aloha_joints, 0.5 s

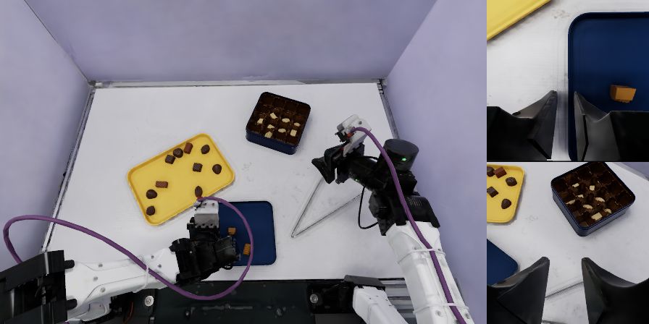R joints -5 62 46 -14 -38 -19, 325 -238 209, 74 54 -39, 59 -81 0, 39. L joints -72 91 44 -26 -43 -65, 177 64 28, 71 2 -70, 0 -100 -2, 19. Camera 25 -43 803, 44 1 -90, -1 -100 -1
[-1.253, 1.597, 0.759, -0.451, -0.743, -1.131, 0.22, -0.093, 1.074, 0.800, -0.239, -0.657, -0.326, 0.45]

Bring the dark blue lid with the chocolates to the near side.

[-0.997, 1.099, 0.742, -0.445, -0.495, -0.655, 0.23, -0.093, 1.074, 0.800, -0.239, -0.657, -0.326, 0.45]
